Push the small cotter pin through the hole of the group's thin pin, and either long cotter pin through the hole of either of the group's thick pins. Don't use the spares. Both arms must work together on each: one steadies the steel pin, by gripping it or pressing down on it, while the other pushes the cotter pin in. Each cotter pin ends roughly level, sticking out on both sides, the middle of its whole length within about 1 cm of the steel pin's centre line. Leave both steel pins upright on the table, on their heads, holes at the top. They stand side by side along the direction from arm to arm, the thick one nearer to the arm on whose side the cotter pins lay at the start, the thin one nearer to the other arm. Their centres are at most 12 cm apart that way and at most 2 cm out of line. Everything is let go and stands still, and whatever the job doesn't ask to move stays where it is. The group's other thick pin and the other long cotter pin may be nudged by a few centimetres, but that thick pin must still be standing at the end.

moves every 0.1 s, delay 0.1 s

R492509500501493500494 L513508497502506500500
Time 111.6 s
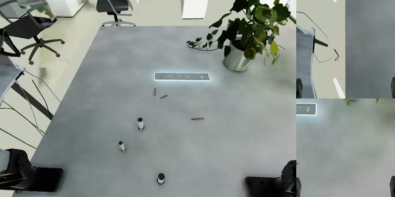C551 R616562335500587549600501498098 L395564346502588547600500496098

R484519501502487500494 L525516494504511500500
R482518500503485500500 L527516492505512499500
R477517499504481501493 L530513490506514499492
R474518500505479501493 L534514490508516498492
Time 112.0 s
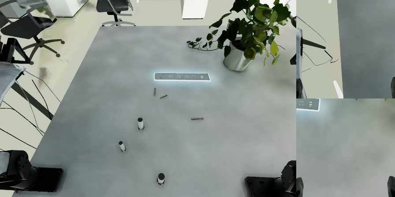C551 R613569336496587549600500508089 L401569345506586550599501486095

R476516499504481501500 L531514491506514498500
R474517499504480502493 L532515489505515497500
R473518500505478502493 L535517490506516497500
R476515499504481502500 L530515490505515497500
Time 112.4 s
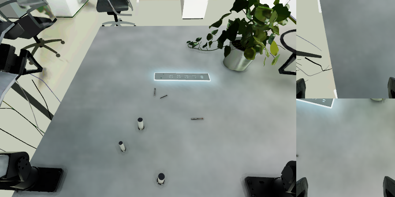C551 R607577336486586550597500526080 L412576343515583554596501471091

R475517499504480502493 L531516489505515497492
R473518500505478502493 L534517491506516497492
R475516499505480503500 L531516490505515497500
R474516499505479503493 L531516489505515496500
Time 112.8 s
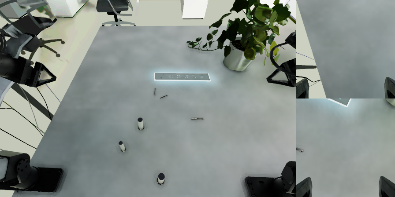C551 R601584336477585548590501543074 L422582341525580555590501457084

R472518500505478503493 L534517489506516496500
R475515498504480503500 L530515489504514496500
R474516498504480503493 L530517488503515496492
R473519500505478504493 L534518489505516495492
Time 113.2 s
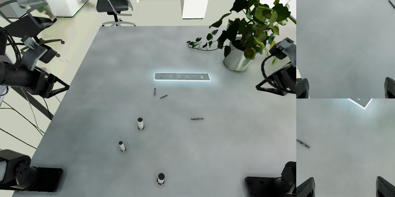C551 R595591337468583545582500558064 L431587339535576555583501445080

R475517499504480504500 L530516489504515496500
R475519498503480504493 L530517487503515496495
R472521499503478504493 L533518488504516495495
R475519498502481504500 L529516488503515495500
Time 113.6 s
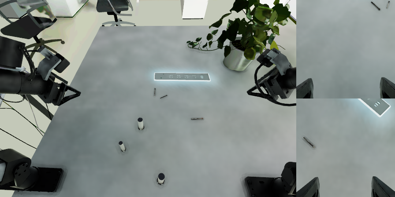C551 R589598337458581541570500572055 L441593337547571552574501433072

R475520498502480505493 L530517486503515495500
R473521499503478505493 L534518487504517494500
R476519498502480505500 L529517486502515496500
R475521496502479505493 L529520486501516496492
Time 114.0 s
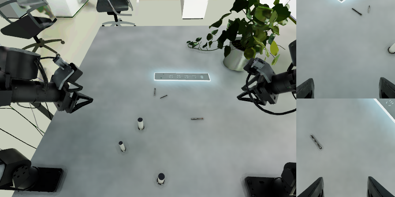C551 R583606337449580533556501583048 L451599334557567548563501423072

R473520497503478506493 L533521486502517495492
R475518497502481505500 L529520486501515496500
R475519496502480506493 L529523484500516496495
R473520497503479506493 L532522485502517495500
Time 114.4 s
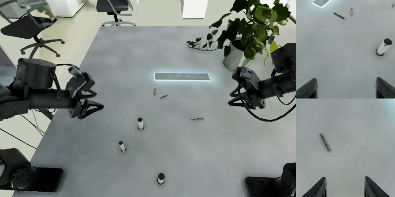C551 R577612337442578525540501592038 L460604333567561542552501415062

R476518496502481506500 L527521485500516496500
R476519495501481506493 L527523483499516497500
R477517497502481506493 L528519485501516496500
R477517497502481506500 L527519483500516496500
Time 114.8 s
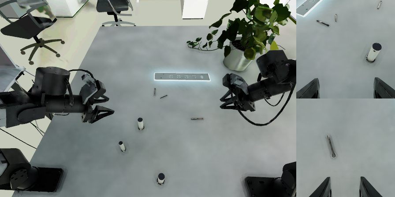C551 R571620337437576513523502597029 L470610331576556533539501408060

R483509499502486506500 L517515485499512498500
R484504501503488506493 L514512486499511498492
R485502503504489506493 L514509488500510497492
R484502504504490505500 L514511488500510497500
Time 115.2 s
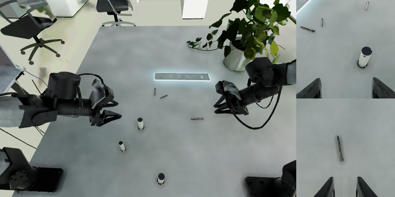C551 R567626335434575504511504599023 L476614329580554526531501405053

R486500506504491505500 L512511488499509498500
R487498507504492505500 L510509489499509498500
R488497508504493505500 L509507489500508498500
R487496508504493505500 L509506490500508498500
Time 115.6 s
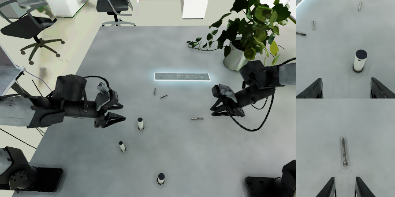C551 R565629334433575500505505600023 L479617328582553522525500403053

R487496508504493505500 L509506489500507498500
R488496509504493505500 L508506490500507498500
R490494509504495505500 L505504491500506499500
R491492508504496505500 L502504492499505500500
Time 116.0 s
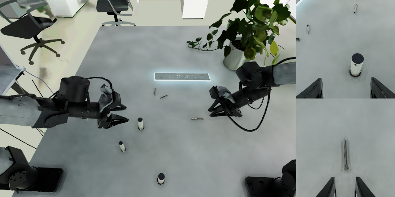C551 R564630334433574497501504600023 L481618327583552519522500402053

R492491508503497505500 L502502492500504499500
R492492508503497504500 L502501493500504499500
R492492508503498504500 L501502493499503499500
R494494504502498503500 L501502493499503500500
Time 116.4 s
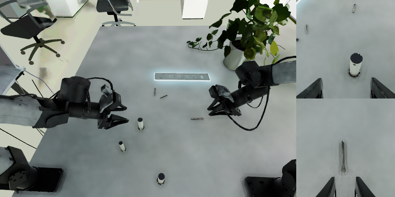C551 R563629336432573498499502600023 L481618326584551518521500402053

R496496502 L501502494
R498498502 L501501496
L500501498
hold
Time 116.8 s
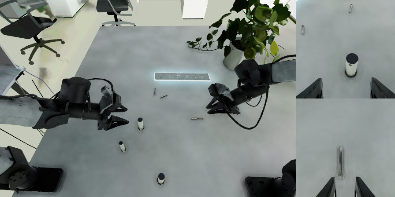C551 R562628336430571498498501600023 L482618325584551516519500402053

hold
hold
R496514497 L506513499500500498500
R491528494 L512524498501500496500
R491536487497501500500 L512532496499499496500
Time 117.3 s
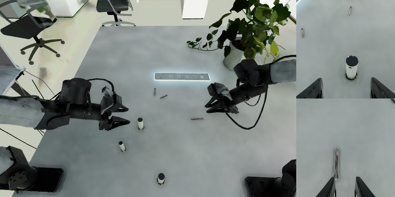C551 R560630340429571502496493600023 L485621325587547516517503401053

R496534479491502499500 L511532497497498498500
R500525482491503498500 L511527500497496498500
R501517486494503499500 L511522503498496498500
R502516487494503499500 L510518504498496499500
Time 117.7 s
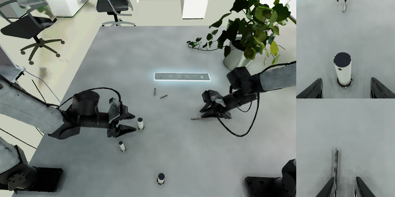C551 R558637337429571500495496600023 L489629323589544514515501401053

R503516487494503498500 L509514506498495500500
R503515487494502498500 L510508508499496499500
R503512488494502498500 L509501510501496499500
R504512487494502498500 L511497512501496498500
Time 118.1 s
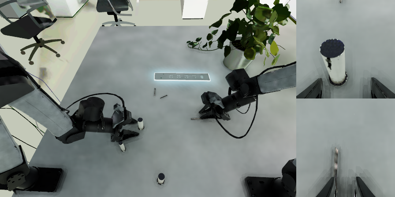C551 R557639337429570500496496600023 L490637322588546513516499401053

R504513488494502498500 L512496512502496498500
R505513488494502498500 L512498512501496498500
R505514488495502497500 L512499512501496498500
R506514488495502496500 L513498512502496497500
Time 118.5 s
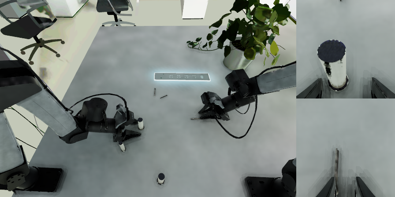C551 R557639337428569499496496600023 L492638322588546513516499401053

R506514488495503496500 L510496511502496497500
R507514488494503496500 L507495510501497498500
R507514487494502496500 L506494510501497498500
R507514487494502496500 L506494510501497498500
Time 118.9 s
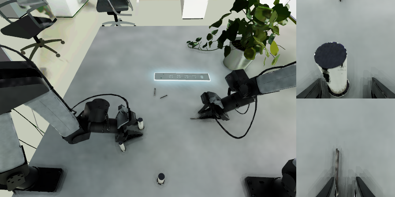C551 R557639337427569500496496600023 L493638323588545514516499401053

R507514487494502496500 L506494510501497498500
R506511490495502496500 L506494510501497498500
R506510491496502496500 L504496508501497499500
R506510492497502496500 L501498505
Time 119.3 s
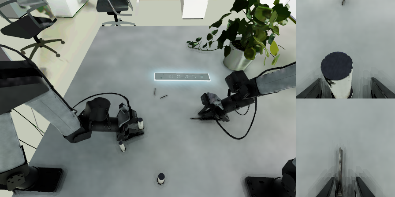C551 R557640336427569499497498600023 L495637324589544515517500402053

R506510492497502496500 L500499503
R507510492497501495500 L500499502
R507510492497501495500
R507510492498501495500
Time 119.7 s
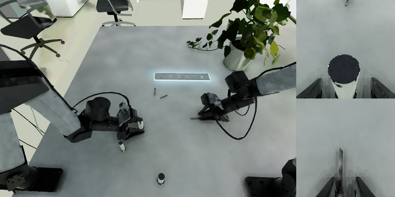C551 R556640336427568499497498600022 L495637325588544517519500402053

R506509493498501496500
R506509492497501495500
R507509493497501495500
R506509494498501495500
R505497495498501495500
R505485495498502495500
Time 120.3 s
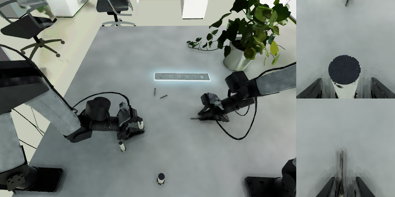C551 R557640335427568498497500600022 L495637325588544517519500402053

R504486498499502496500
R502488505503502498500
R499492506504501500500
R498494506504500501500
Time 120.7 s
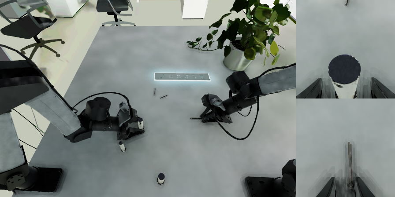C551 R559640333431572497499504600022 L495637325588544517519500402053

R498496504503500502500
R498499504503500502500
R498501502
R498501501
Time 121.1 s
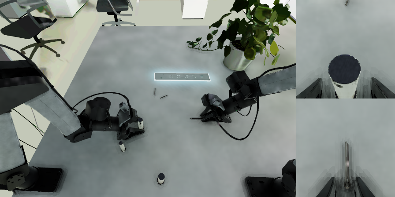C551 R558640334431572499499501600022 L495637325588544517519500402053

R498501500
R499501499
hold
R499501499
hold
R500502499
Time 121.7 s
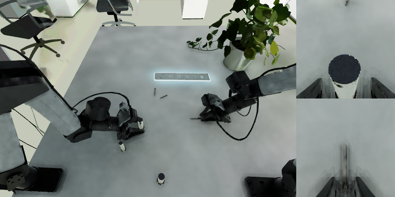C551 R558640335430571499499500600022 L495637325588544517519500402053

R500501499
R500501498
R500501498
R500502499499500499478 L500500500500500500460
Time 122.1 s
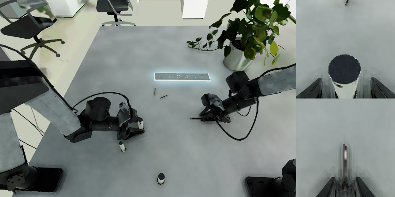C551 R558640335429571499499500600022 L495637325588544517519500402053

R501501499499500499478 L501499500500500500460
R502501501500500499494 L501500500500500500469
R502501501500500499495 L500499500500500500481
R501501501500500499495 L500499500500500500482
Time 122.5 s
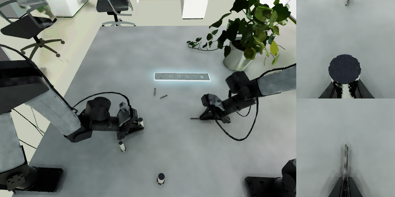C551 R557640334429571498498501600006 L495637325588544517519500402019

R501501501 L500499500500500500482
R497493498500503500495 L503490501500503499490
R493486495501505501495 L507480503500506499490
R483482485500510503495 L518480502501513498490
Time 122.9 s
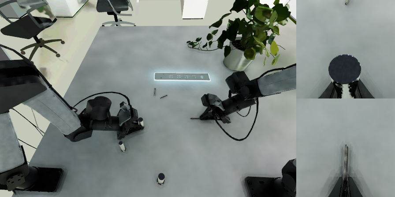C551 R557640333429571499500502600006 L495637324587547514518497402019

R473478480501515506495 L529479505503518496490
R474477483500516508495 L528483505504518495490
R474476482497519509495 L528490502503520496490
R472476481496521510495 L528501499501522498490
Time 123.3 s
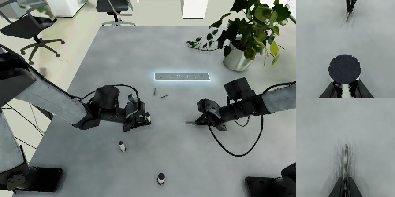C551 R549637326427568511512496599006 L504630327589545502503499400019

R475478483496518509495 L524505498501520498490
R477479485496519509495 L524503498502520497490
R478480488497519508495 L523503497501520497490
R479480489498518508495 L522503498501519497490
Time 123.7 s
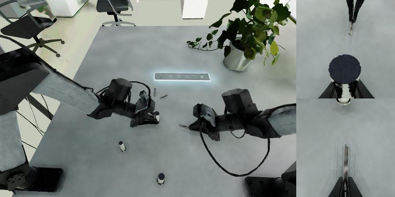C551 R540633318425563521525498597006 L513631328587546485485497401019

R485482496499517507495 L517503497501515496490
R488483499500515507495 L514506497501514496490
R489483501501513507495 L512510496500514498490
R489482501502511507495 L511513496500513498490
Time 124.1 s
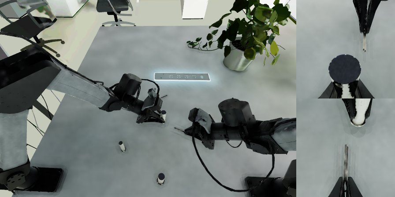C551 R536632314427561530538500593006 L518632328585546475473498404019

R490482502502510507495 L509511496501512497490
R491482502503508507495 L508510496500511497490
R494483506503506506495 L505511496500509497490
R497484509502504505495 L503512496500507497490
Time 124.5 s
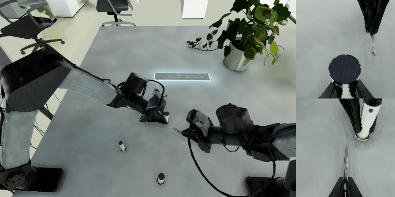C551 R534631314428560536544500590006 L521634328583546469465499406019

R498484510503503505495 L501514496499505498490
R497484509503501506495 L501512496499504498490
R496484508503501506495 L501509497499504498490
R496484506502500505495 L501506497499504498490
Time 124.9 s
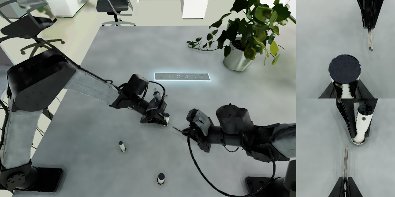C551 R534631315428559537546500589006 L520636328583546468464499407019

R496486504502500505495 L501505497499503498490
R495485505502500505495 L501506497498503498490
R495485505502500505495 L501506497498503498490
R495485504502500505495 L500505497499503498490
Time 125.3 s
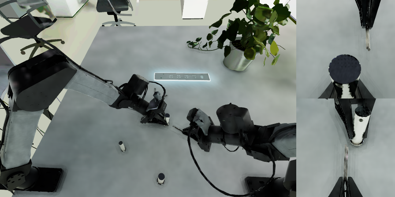C551 R534631315428559538547500588006 L521637327583545466463499407019

R495488503502500504495
R495491502501499503495
R496494501
R496495501 L500502501
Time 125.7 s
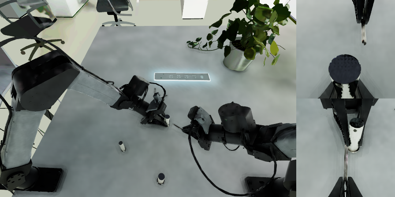C551 R534629316427557539547500588006 L521637327583543464460499408019

R497496501 L500502502
R497497502 L500502502
R498497502 L499502502
R499498501 L499502501
